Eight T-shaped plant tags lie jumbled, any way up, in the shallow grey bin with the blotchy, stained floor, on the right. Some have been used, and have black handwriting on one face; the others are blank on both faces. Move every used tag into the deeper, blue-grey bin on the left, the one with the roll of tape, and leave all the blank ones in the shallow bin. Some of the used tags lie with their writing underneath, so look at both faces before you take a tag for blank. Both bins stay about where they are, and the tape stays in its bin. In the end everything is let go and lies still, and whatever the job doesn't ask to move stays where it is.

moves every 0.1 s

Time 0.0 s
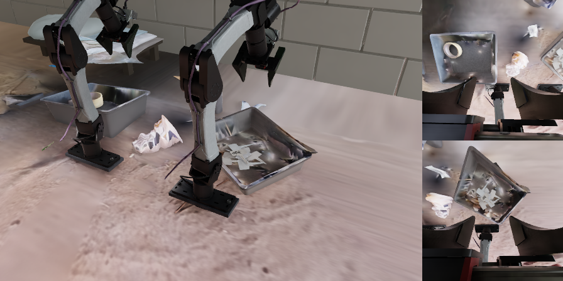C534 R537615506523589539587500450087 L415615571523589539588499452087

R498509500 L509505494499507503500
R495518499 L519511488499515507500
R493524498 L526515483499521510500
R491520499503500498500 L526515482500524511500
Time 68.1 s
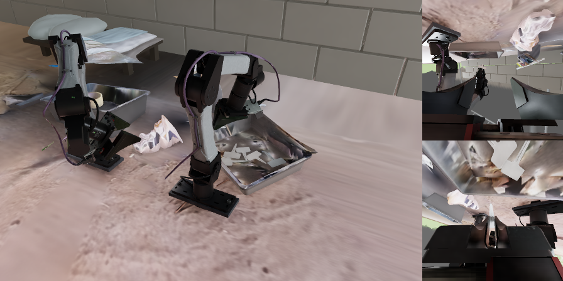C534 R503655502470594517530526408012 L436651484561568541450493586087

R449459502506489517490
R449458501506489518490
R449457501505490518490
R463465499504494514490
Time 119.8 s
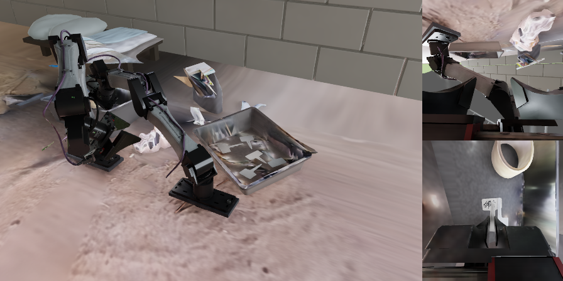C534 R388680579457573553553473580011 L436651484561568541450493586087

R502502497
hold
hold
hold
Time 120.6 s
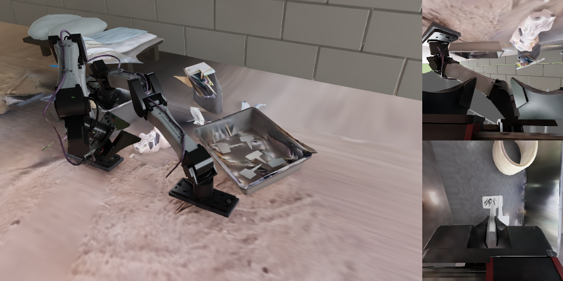C534 R389681578459575552553473581020 L436651484561568541450493586087

R498499501501499501516
R498498501
R498497501
R498497502
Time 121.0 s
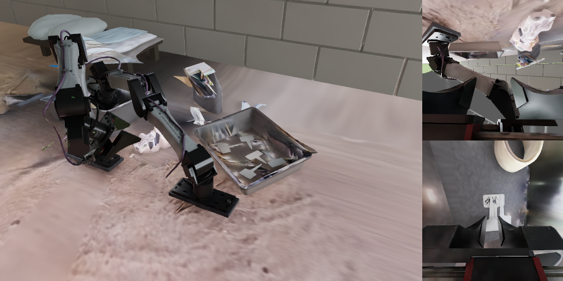C534 R389683577460576551552474581028 L436651484561568541450493586087

R497492503502500502500
R498466502505500504500
R500443499507500506500
R504422494508500507500
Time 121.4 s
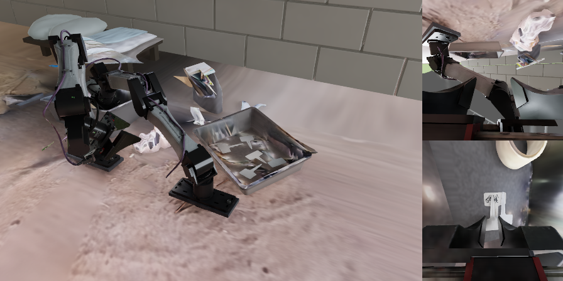C534 R390683576460577550552474581028 L436651484561568541450493586087

R502421497509500508500
R503407495510500509500
R511412485508500507500
R520419474506500505500
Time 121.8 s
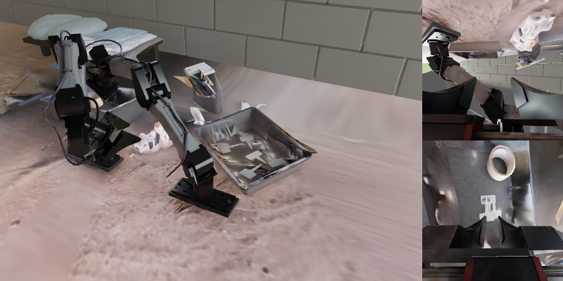C534 R392661575455570555554472579028 L436651484561568541450493586087

R527429465504500503500
R529434463503500503500
R528450463503500502500
R527466463
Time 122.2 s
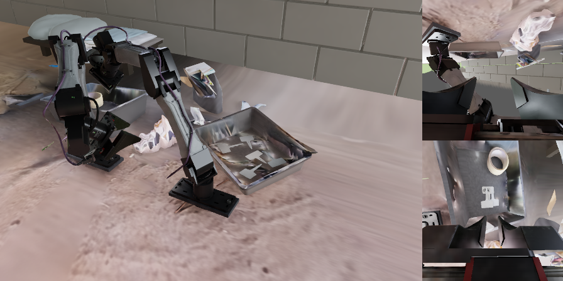C534 R401647564455570556554471579028 L436651484561568541450493586087

R527479463501500501500
R525482465501500501500
R524478467503500502500
R524475467504500503500
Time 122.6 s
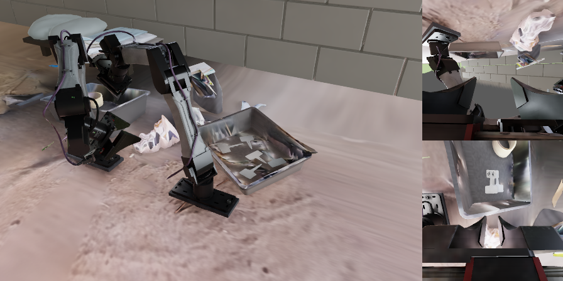C534 R411649552458574552553473580028 L436651484561568541450493586087

R524474467504500504500
R524475468504500504500
R525480469503501502500
R527484470503501501500
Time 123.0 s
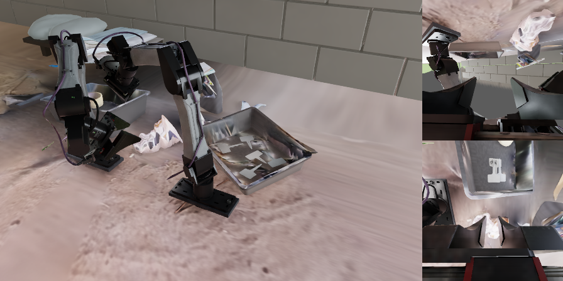C534 R420647542458574552553473581028 L436651484561568541450493586087

R532489475502503498500
R537493479502505496500
R540496484501506494500
R546500485500507492500
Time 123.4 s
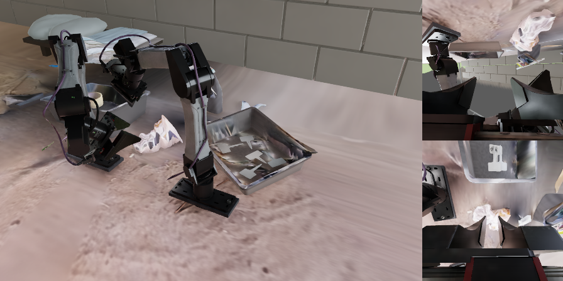C534 R429647535462576553554472579028 L436651484561568541450493586087

R550503487499507491500
R551504485498507490500
R550504484498507490500
R549504483497506490500
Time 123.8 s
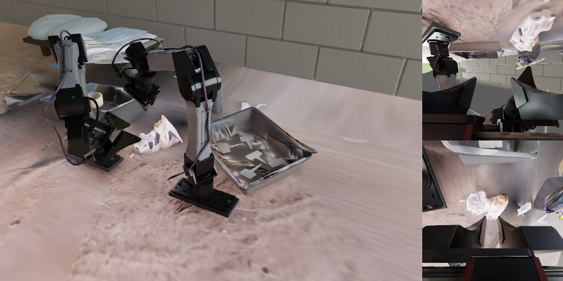C534 R442651532471580553558470576028 L436651484561568541450493586087

R550505483497506490500
R550506483496506490500
R550507482495505490500
R549507481495505491500
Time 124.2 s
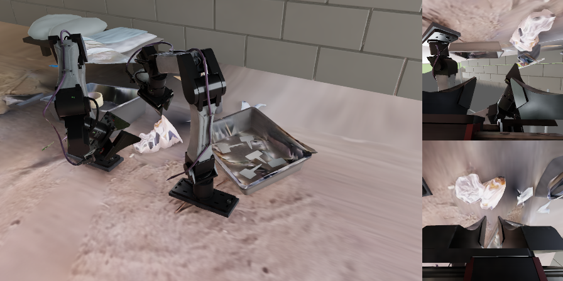C534 R456654529481584551561469573028 L436651484561568541450493586087

R549507481495504491500
R548507480494504492500
R547507480494504492500
R546508479493503493500
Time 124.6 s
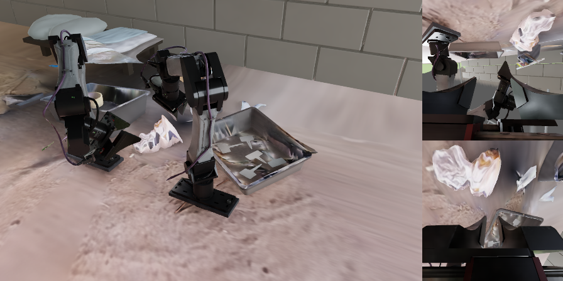C534 R471658526490588547564469570028 L436651484561568541450493586087

R545509477492502494500
R543509477492502495500
R541509477491501496500
R539509477491501497500
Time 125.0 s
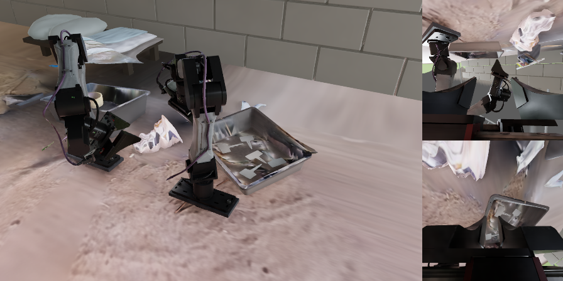C534 R486662523498591542567470568028 L436651484561568541450493586087

R539509477491500498500
R538510476491500498500
R537510476491500499500
R535510476491499500500
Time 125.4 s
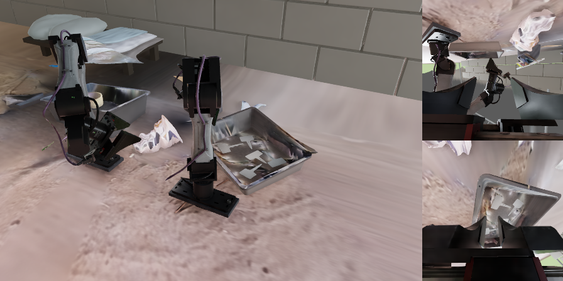C534 R500666519503593536571473565028 L436651484561568541450493586087

R534510476490499501500
R533511477490499502500
R532513477489499502500
R532516477488499503500
